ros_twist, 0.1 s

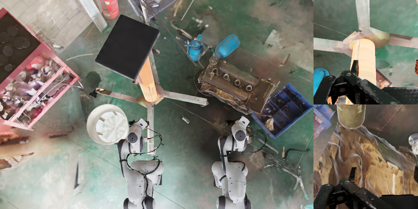R 371 -352 374, 47 -5 -88, -6 99 -9, 88. L 349 363 404, 48 1 -88, -1 100 1, 87. Camera 1 7 2567, 21 10 -97, 2 -99 -10

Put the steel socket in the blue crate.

right_twist: {linear: {x: 0.149, y: 0.067, z: -0.152}, angular: {x: -0.44, y: 0.06, z: 0.32}}
right_gripper: {position: 0.088}
left_twist: {linear: {x: 0.000, y: 0.000, z: 0.000}, angular: {x: 0.00, y: 0.00, z: 0.00}}
left_gripper: {position: 0.088}
